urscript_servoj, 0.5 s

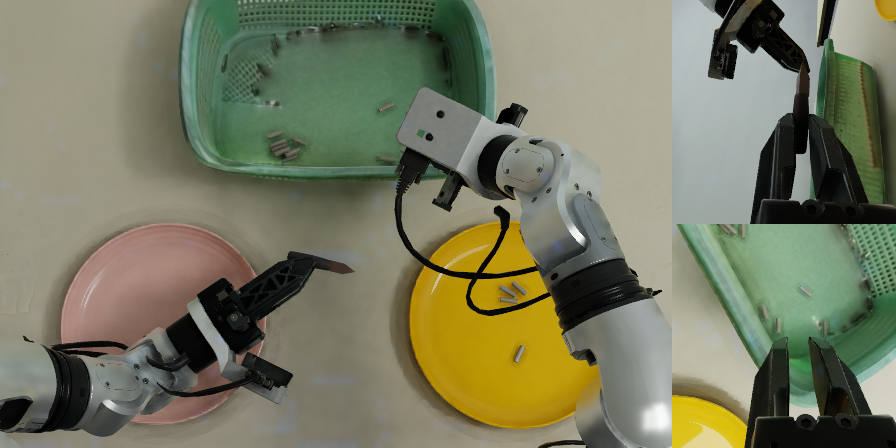R joints -72 -43 67 36 35 23 44, 425 -72 110, 45 49 -75, 89 -34 31, 14. L joints -65 54 -119 -13 13 22 58, 293 34 106, 65 -76 9, 11 -3 -99, 11. Camera 81 -18 927, 30 3 -95, 11 -99 0
servoj([-1.2637, -0.7505, 1.1679, 0.6212, 0.6129, 0.4043, 0.7645]) # right
rq_move(212) # right
servoj([-1.1351, 0.9511, -2.0734, -0.2355, 0.2244, 0.3898, 1.0178]) # left
rq_move(222) # left

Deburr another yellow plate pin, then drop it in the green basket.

servoj([-1.2671, -1.0139, 1.3088, 0.5187, 0.3762, -0.2222, 1.2189]) # right
rq_move(211) # right
rq_move(255) # left
